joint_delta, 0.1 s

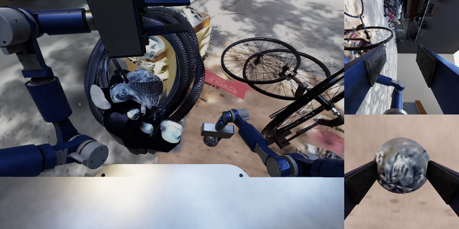R joints -66 94 85 -39 -4 56 15, 524 -235 24, 13 -2 -99, -12 -99 1, 73. L joints -124 -116 103 -119 -55 89 -65, 477 -19 742, 12 -99 0, 0 0 100, 45. Torso joints 16. Base. Camera 120 2 918, 54 0 -84, 0 -100 0

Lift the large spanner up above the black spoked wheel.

R502500501503500499500513 L500500500500500500500499 B500500500
